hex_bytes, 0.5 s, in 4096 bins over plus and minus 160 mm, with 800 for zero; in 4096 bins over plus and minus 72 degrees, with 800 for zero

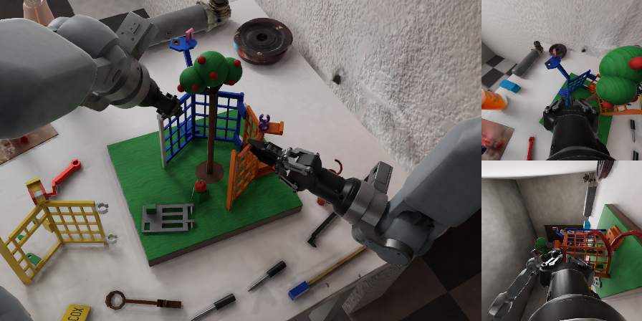R 72 673 513, -89 -17 43, -14 99 10, 13. L -65 687 596, 34 82 45, 81 -1 -58, 16. Camera 845, 6 81 58, 100 -8 0

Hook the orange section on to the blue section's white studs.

7F180480D8047FA806C3A800800800800800800D64
